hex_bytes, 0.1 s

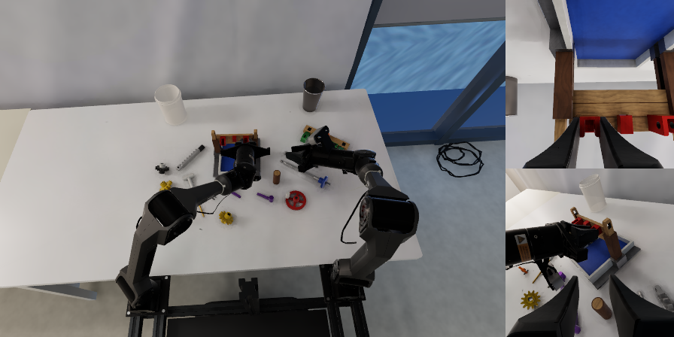R 108 791 500, -81 41 41, 55 33 77, 31. L -46 849 581, -1 50 87, -100 -1 -1, 20. Camera 979, -2 87 49, 100 3 0

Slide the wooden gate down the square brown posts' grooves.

800800800800800800B0E80E7FC80D800800800FFF
